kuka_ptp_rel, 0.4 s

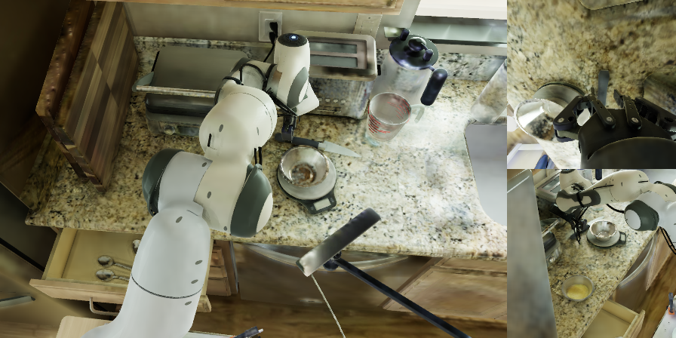R joints -18 47 1 -74 -4 119 85, 698 -234 40, -7 -4 -100, 98 -18 -6, 48. Camera -30 -193 1040, 51 5 -86, 8 -100 -1

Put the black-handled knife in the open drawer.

PTP_REL {A1 -0.10, A2 1.12, A3 -0.04, A4 -0.79, A5 0.15, A6 2.18, A7 -0.09}
GRIP(7.9)
